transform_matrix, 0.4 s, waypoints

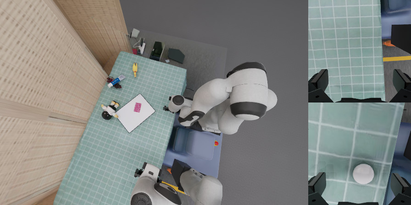R 307 -212 22, 0 1 -100, -98 -18 0, 85. L 322 247 296, -3 -1 -100, -100 2 3, 85. Camera 368 44 1076, 10 -25 -96, -93 -36 0
right matrix: 0.185 -0.983 -0.001 0.307 -0.983 -0.185 0.006 -0.212 -0.007 0.000 -1.000 0.022; gripper: 0.085
left matrix: -0.019 -0.999 -0.029 0.322 -1.000 0.019 -0.012 0.247 0.013 0.028 -1.000 0.296; gripper: 0.085

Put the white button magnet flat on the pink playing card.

right matrix: 0.184 -0.983 -0.006 0.301 -0.983 -0.184 0.006 -0.219 -0.007 0.005 -1.000 0.022
